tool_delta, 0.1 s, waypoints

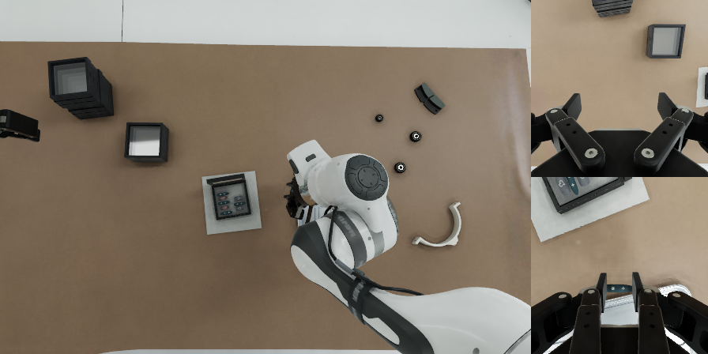R 84 829 92, -24 97 5, 24 1 97, 28. L -414 571 155, 1 100 3, 100 -1 0, 88. Camera 886, 3 99 15, 100 -3 0

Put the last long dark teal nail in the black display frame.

R529482503492492532472 L500500500
